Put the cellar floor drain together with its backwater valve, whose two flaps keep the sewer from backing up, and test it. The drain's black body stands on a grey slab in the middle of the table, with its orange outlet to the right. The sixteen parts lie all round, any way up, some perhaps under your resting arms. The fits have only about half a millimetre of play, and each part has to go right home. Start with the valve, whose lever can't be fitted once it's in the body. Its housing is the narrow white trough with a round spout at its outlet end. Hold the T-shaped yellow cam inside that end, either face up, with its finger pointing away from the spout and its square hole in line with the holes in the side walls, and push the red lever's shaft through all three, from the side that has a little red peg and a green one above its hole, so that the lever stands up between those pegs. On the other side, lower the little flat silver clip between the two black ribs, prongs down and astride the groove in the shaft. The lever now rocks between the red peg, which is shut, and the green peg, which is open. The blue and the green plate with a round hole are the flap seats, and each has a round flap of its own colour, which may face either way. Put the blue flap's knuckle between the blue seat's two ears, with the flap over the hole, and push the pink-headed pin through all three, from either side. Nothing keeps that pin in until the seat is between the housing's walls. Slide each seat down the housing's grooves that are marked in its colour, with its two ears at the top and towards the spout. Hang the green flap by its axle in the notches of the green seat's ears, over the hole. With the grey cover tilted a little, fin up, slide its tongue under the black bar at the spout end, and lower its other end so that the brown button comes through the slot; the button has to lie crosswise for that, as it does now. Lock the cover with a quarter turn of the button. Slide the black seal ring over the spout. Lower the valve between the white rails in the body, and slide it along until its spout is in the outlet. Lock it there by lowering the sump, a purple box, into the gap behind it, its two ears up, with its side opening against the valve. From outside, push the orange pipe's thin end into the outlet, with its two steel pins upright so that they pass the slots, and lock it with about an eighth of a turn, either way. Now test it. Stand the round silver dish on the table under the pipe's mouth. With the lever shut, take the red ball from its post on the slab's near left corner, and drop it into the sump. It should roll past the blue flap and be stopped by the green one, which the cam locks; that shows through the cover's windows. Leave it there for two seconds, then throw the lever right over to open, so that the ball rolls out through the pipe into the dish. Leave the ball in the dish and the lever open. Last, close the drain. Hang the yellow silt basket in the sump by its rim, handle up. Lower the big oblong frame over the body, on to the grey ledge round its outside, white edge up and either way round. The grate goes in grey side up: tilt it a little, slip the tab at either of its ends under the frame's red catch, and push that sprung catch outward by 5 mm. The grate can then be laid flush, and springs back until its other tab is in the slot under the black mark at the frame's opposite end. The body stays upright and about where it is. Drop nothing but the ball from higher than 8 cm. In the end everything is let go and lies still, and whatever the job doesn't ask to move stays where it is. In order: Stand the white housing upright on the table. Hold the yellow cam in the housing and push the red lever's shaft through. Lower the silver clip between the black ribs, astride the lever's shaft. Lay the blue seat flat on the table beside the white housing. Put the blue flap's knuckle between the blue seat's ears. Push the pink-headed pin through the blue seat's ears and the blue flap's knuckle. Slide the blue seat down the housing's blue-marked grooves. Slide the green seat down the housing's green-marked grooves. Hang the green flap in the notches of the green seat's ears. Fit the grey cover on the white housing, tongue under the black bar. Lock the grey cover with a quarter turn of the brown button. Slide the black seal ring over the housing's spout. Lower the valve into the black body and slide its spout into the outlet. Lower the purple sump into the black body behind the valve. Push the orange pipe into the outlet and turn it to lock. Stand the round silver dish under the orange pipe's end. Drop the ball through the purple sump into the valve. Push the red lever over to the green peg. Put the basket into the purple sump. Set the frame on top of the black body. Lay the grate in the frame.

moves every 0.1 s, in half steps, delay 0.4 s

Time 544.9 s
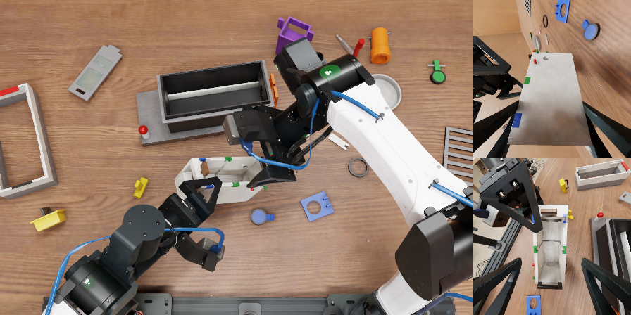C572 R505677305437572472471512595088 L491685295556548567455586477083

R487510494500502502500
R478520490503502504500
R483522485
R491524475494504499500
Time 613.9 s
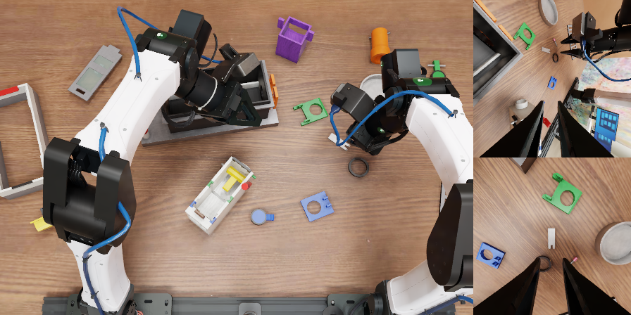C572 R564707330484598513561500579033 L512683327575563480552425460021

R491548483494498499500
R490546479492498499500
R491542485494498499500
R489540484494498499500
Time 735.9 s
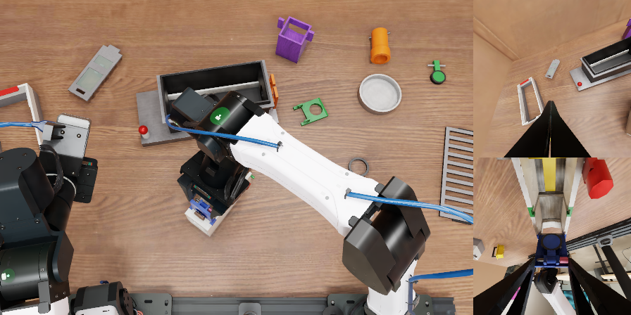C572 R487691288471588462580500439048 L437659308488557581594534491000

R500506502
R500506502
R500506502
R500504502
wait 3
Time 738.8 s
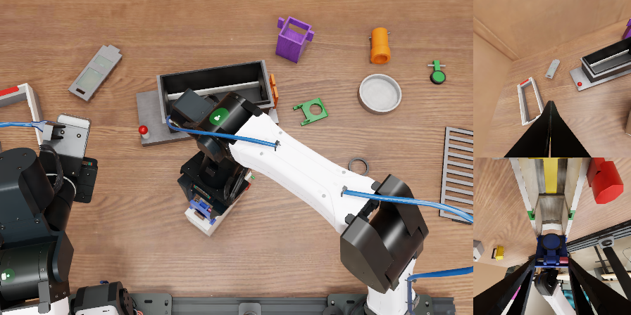C572 R487692288471588462579500439048 L437659308488557581594534491000

R507526493
R507526493
R507526493
R505530493
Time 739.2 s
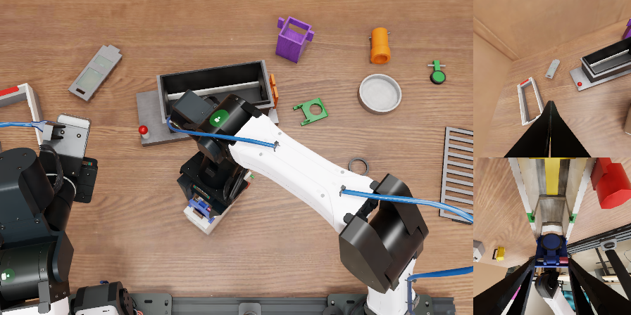C572 R487694289470588463579501439048 L437659308488557581594534491000

R505528493
R505530493
R505534493
R505534493
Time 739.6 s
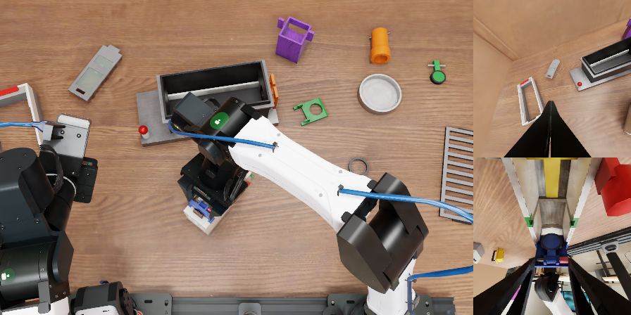C572 R487696289470588463579501439048 L437659308488557581594534491000

R505530493
R507528493
R505526493
R505526493
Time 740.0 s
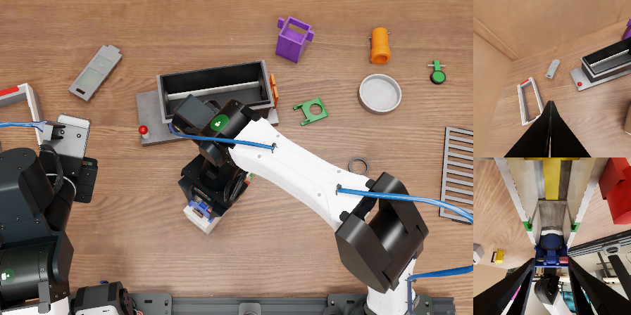C572 R486697289470588463579502439048 L437659308488557581594534491000

R507526493
R505524493
R500500500500500500490
hold
hold
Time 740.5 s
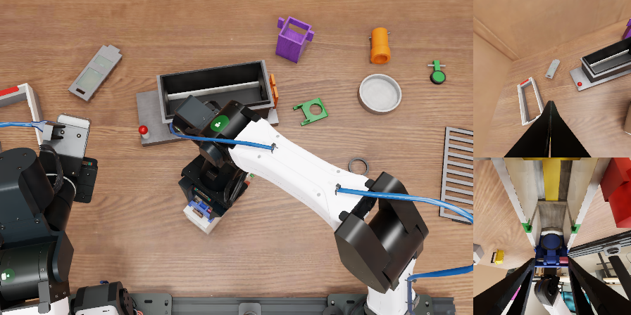C572 R486698289470588463579502439048 L437659308488557581594534491000

hold
R502504502
R505508503498500498490
R503514504
R500520502
R500518502
R502512502
R504506499
R504504499
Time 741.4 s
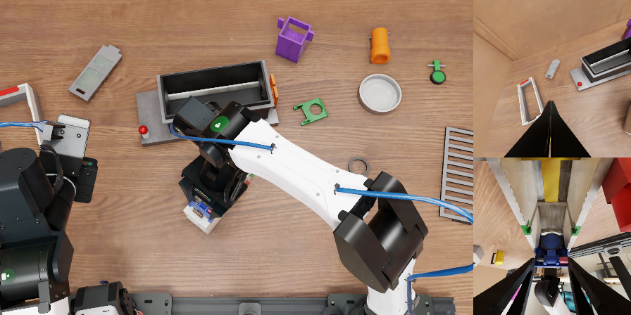C572 R486699289470588463579502439048 L437659308488557581594534491000

R504504499
R504504499
R504504499
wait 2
R502500502500500500530
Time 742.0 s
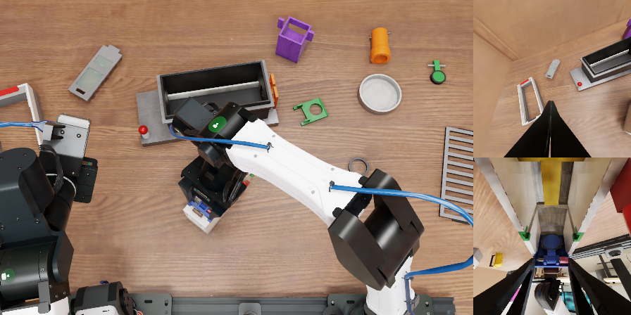C572 R486701289470588463579501439048 L437659308488557581594534491000

R502500502500500500530
R502500500500500498524
hold
hold
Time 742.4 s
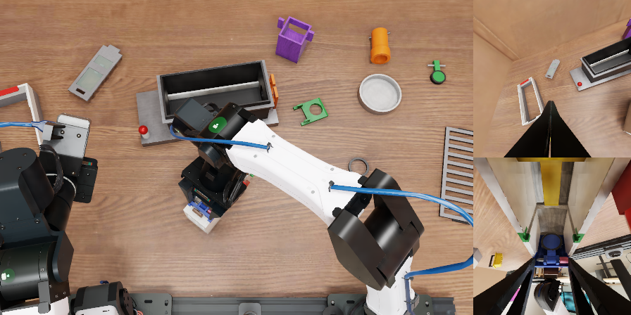C572 R486701289470588463579501439050 L437659308488557581594534491000

hold
hold
hold
hold
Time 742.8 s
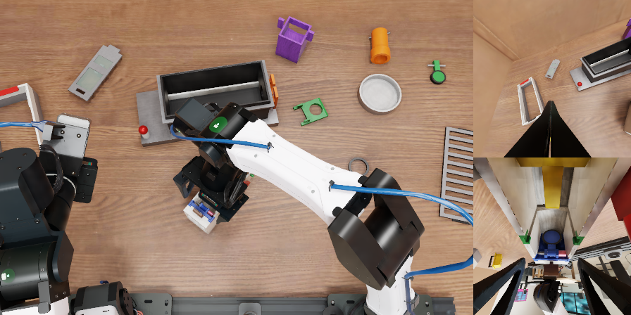C572 R487701290471588463580501440077 L437659308488557581594534491000

R496496501
R496496501
R496496501
R496496501
R496496501
R498496500
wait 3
R497490507503502504500
R494482513505502505500
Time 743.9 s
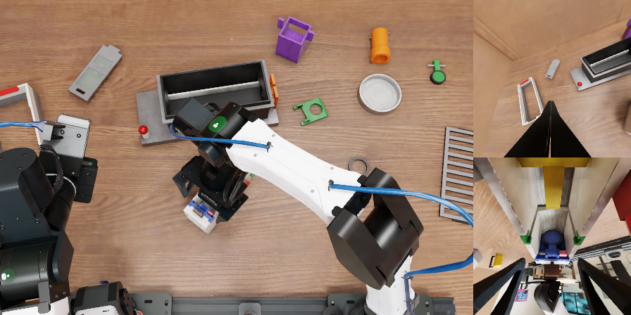C572 R486701290471588463579501439077 L437659308488557581594534491000

R497470519505502505500
R500460520503502506500
R507450525505502505500
R509442527507502507500
R527446538512508500500
R548450550515514495500
R557454557519518490500
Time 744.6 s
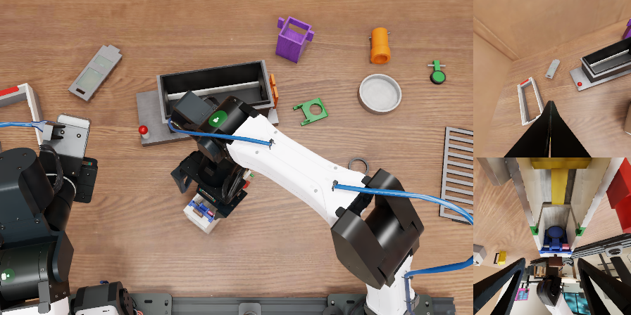C572 R486698291470588464579502439077 L437659308488557581594534491000

R565456563521518490500
R565458565521516492500
R569462567519516492500
R551470547517510495500
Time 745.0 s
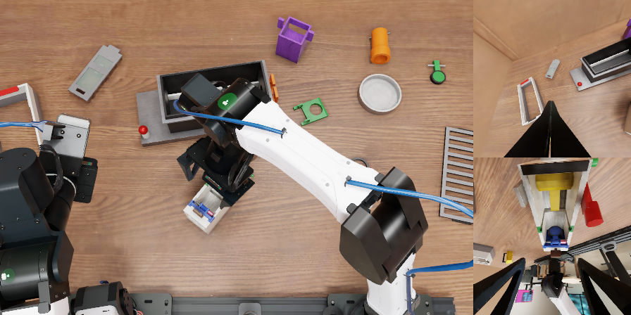C572 R490692297471590467575500434077 L437659308488557581594534491000

R551474547515508495500
R556474551515506495500
R567474565515508495500
R552482549513504496500
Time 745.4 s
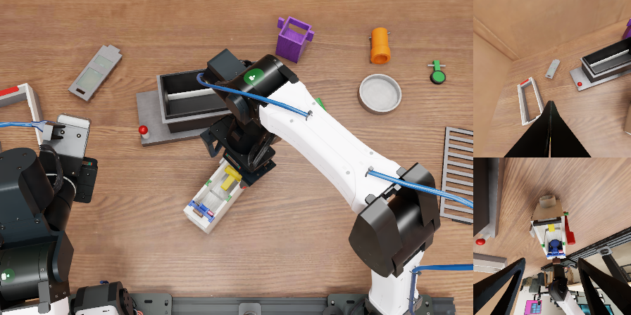C572 R500689306474593475568499427077 L437659308488557581594534491000

R549490548513504494500
R554498549511504492500
R566502561510508490500
R551508547506504491500
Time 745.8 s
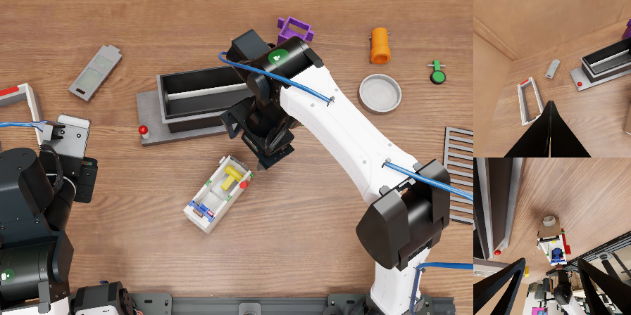C572 R509686315476595481563500422077 L437659308488557581594534491000

R551514546506504489500
R556514549506504489500
R568514561506506489500
R573520566508508486500
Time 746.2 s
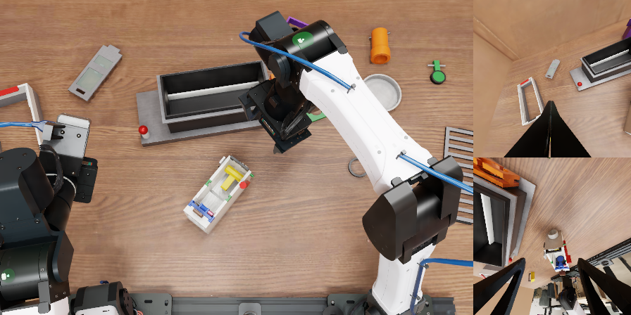C572 R515685321477596486559502419077 L437659308488557581594534491000

R571526566508508486500
R568528563508508486500
R568534563508510486500
R566538561509510484500
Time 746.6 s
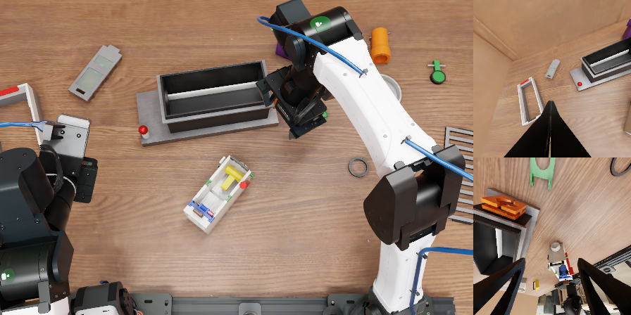C572 R525687331482598490554501416077 L437659308488557581594534491000

R560540558509510484500
R544530543506506487500
R534532532506506489500
R527534527508508490500
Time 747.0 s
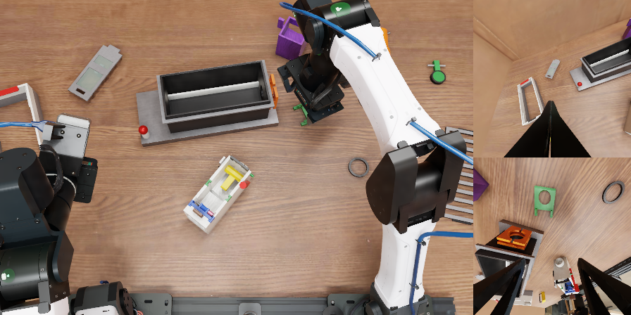C572 R535692340487599493548500412077 L437659308488557581594534491000

R526536520506508489500
R529542505498510488500
R527542501496508489500
R527542501496508491500
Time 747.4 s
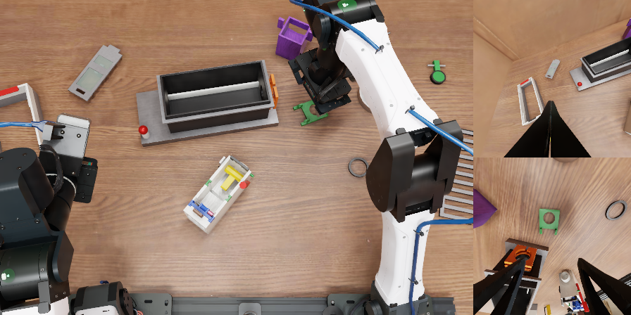C572 R540697347492600497544501410077 L437659308488557581594534491000

R524540500496508491500
R524536500496508491500
R522536500496508491500
R522536498497506492500
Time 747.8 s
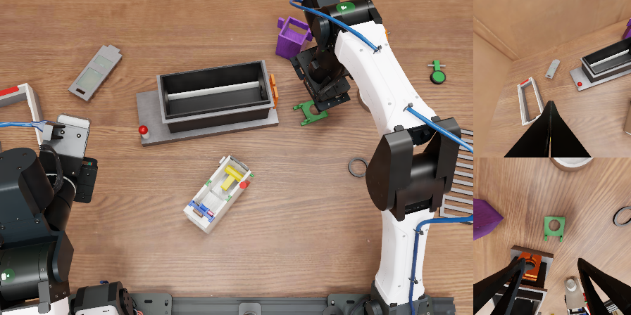C572 R542700350495600501542503409077 L437659308488557581594534491000

R522532496497504492500
R519526492495504495500
R517522493495504495500
R517520493495504495500
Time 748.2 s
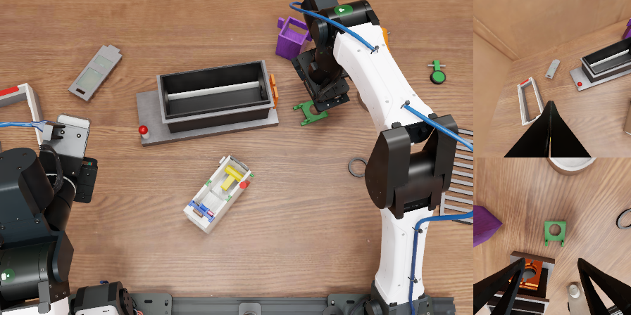C572 R543702351497600501540503408077 L437659308488557581594534491000

R517520493495502495500
R517520495495502495500
R513518496
R509512496
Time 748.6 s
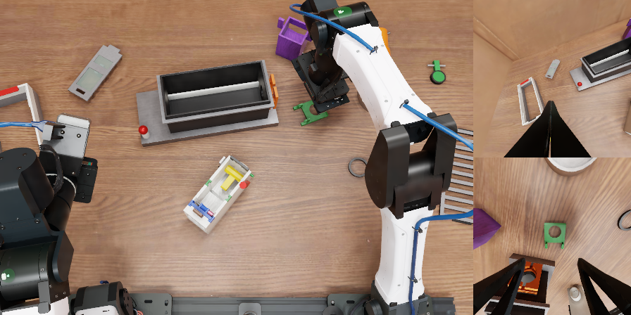C572 R543704351498600502539502408077 L437659308488557581594534491000

R504504497
hold
hold
hold
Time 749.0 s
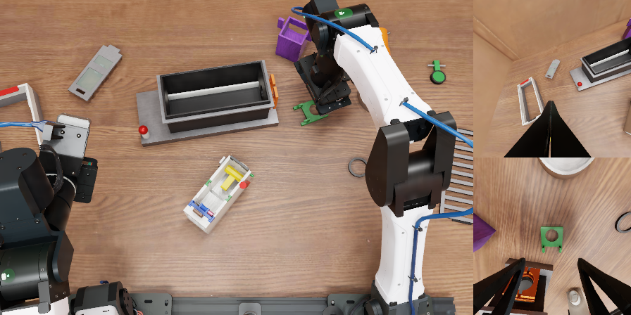C572 R545706350499600500538500407077 L437659308488557581594534491000

R498516502
R498534502502500502500
R500548500
R501548496
R500532498
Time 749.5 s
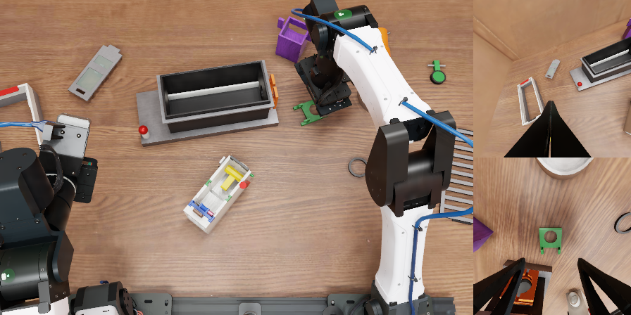C572 R546707350500600499538499407077 L437659308488557581594534491000

R499530496496498503500
R500530498
R500526498
R497526494
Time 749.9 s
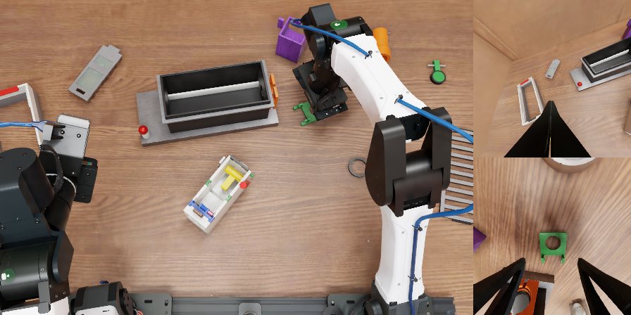C572 R545713351500600501538501407077 L437659308488557581594534491000

R495522497
R495520497
R495520497
R495522497
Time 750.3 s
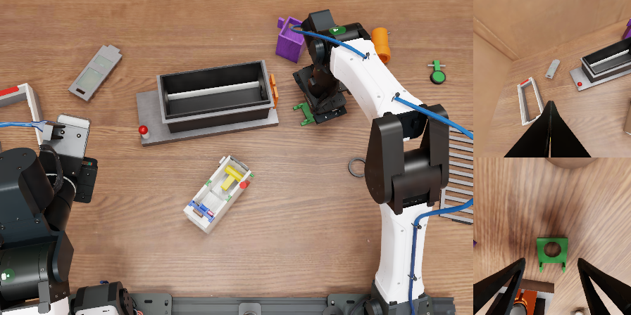C572 R546718351500600501537501407077 L437659308488557581594534491000

R495522497
R495516495
R495510495
R495506497
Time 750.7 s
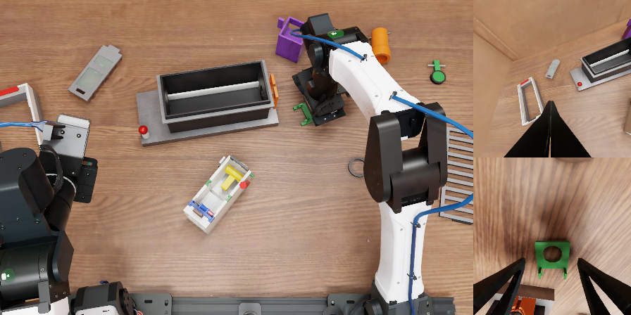C572 R546721351500600501537501407077 L437659308488557581594534491000

R493504497
R495504497
R495504497
R493504497
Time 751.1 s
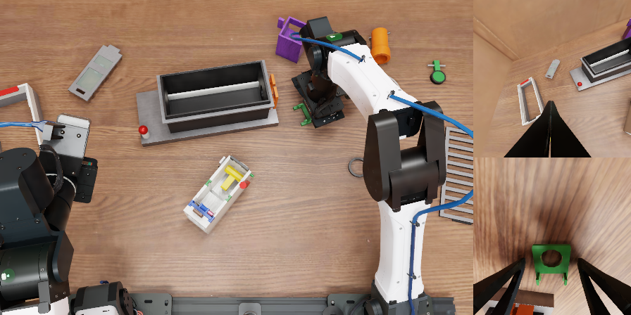C572 R546723351500600500537501407077 L437659308488557581594534491000

R496502499
R496502499
R498502498500500500460
R498502498500500500460
R498502500500500500460
R498502498500500500460
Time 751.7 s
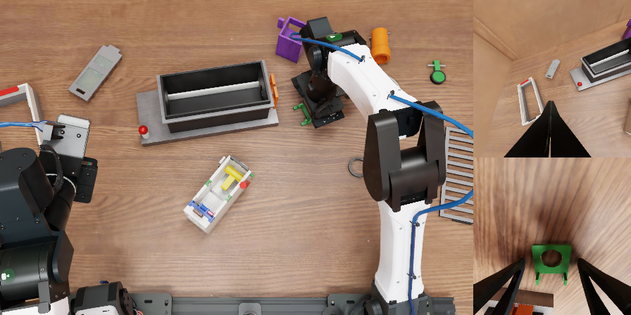C572 R546723351499600500538501407077 L437659308488557581594534491000

R498502498500500500460
R498502498500500500460
hold
hold
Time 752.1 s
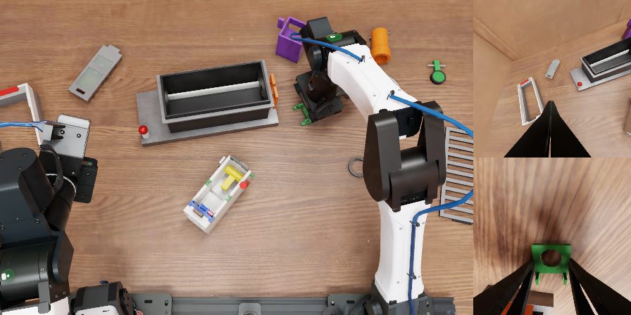C572 R546723351499600500538501407048 L437659308487557581594534491000

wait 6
R498472502504500501490 L516502497492514501540
R501442504511500502490 L534504496486528503540
R509436496507502505490 L560506493484536503540
R516428489503504506490 L582506495486540503540
R521428490503504506490 L584508493488538502531
R508434486503500516490 L582510493490530502511
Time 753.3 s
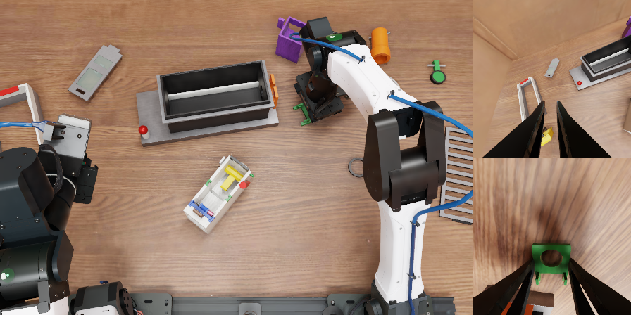C572 R546723351499600500538501407049 L437660308489559580593534488029

R492442481503496526490 L581512489490524502500
R481446473500494533490 L583514489488520502500
R473446464498494535490 L577514488488514502500
R468446459499494537490 L575514490490512502500
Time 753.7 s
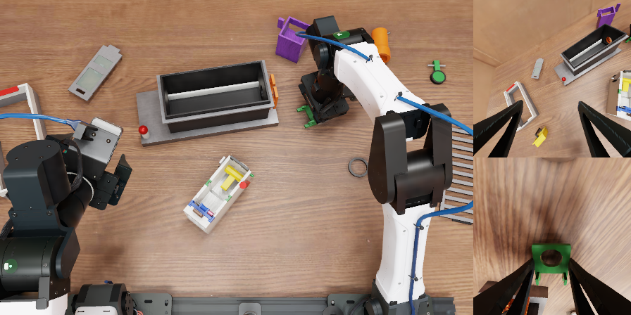C572 R548720348497600497536498407049 L449662307503566575588533467080

R463442454499494539490 L575514488490510502500
R461440452499494541490 L575514488492510499500
R458440449499494541490 L575516490492510499500
R458440447499494541490 L575514490492510499500
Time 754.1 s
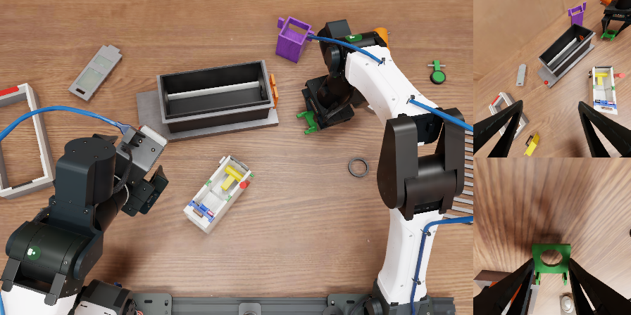C572 R546718342483598491538498407049 L465666305515571568581531450080

R457440445499494541490 L580512491494510499500
R457440445502496542490 L582510493493512497500
R455442445502496542490 L582512493493512497500
R456442447502496542490 L584512493493514497500
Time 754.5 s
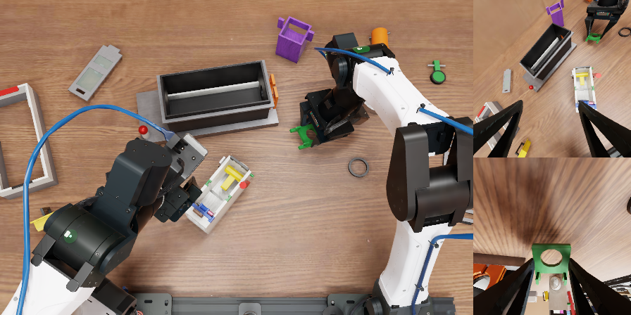C572 R541715332467593484540498408049 L478670302520576561574529440080

R456442449502496542490 L586516490491518498500
R456444449502496542490 L586516490491518498500
R459444455502496542490 L585518488489522498500
R463448464503496540490 L579518488489522496500
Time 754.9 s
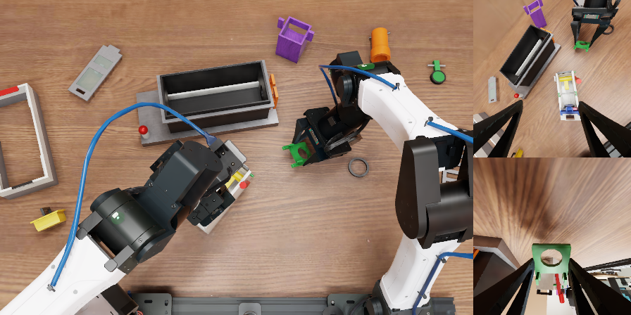C572 R535712320451584477541500409049 L492675301524581554568526431080

R468450471505498538490 L568518485489522496500
R474454478506498533490 L560514485491520496500
R480456489507498525490 L546506487493518495500
R483458497507498525490 L539506489493520497500
